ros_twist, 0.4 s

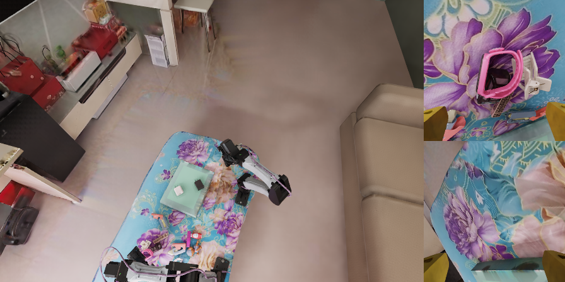R 187 -368 132, 46 -37 -80, -65 48 -59, 74. L 365 290 84, 11 -33 -94, 91 -34 23, 82. Camera 32 241 1269, 19 -50 -84, -94 -35 0

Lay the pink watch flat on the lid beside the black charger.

right_twist: {linear: {x: 0.000, y: 0.000, z: 0.000}, angular: {x: 0.00, y: 0.00, z: 0.00}}
right_gripper: {position: 0.074}
left_twist: {linear: {x: 0.015, y: 0.004, z: -0.008}, angular: {x: -0.11, y: 0.46, z: 0.54}}
left_gripper: {position: 0.093}
